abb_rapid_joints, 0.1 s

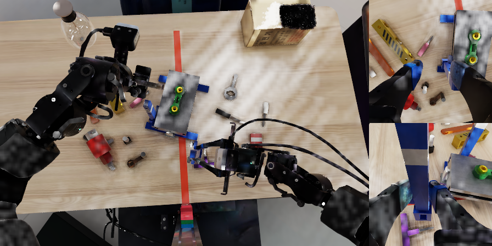R joints 19 48 -67 81 10 23 28, 219 -35 113, 23 90 -37, 97 -19 15, 18. L joints -63 -35 66 86 -64 30 72, 385 99 207, 38 -12 -92, -27 -96 1, 34. Camera 154 1 750, 22 -2 -98, -5 -100 1
T_ROB_R: MoveAbsJ [18.8,48.5,-66.6,81.5,10.3,23.2,27.9], vmax, fine, tool0;
T_ROB_R: g_MoveTo 17.9;
T_ROB_L: MoveAbsJ [-63.3,-34.7,66.3,86.3,-63.9,30.2,71.9], vmax, fine, tool0;
T_ROB_L: g_MoveTo 34.1;

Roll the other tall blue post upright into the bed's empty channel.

T_ROB_R: MoveAbsJ [17.8,43.3,-67.0,75.7,11.5,22.7,30.9], vmax, fine, tool0;
T_ROB_R: g_MoveTo 0.0;
T_ROB_L: g_MoveTo 33.9;
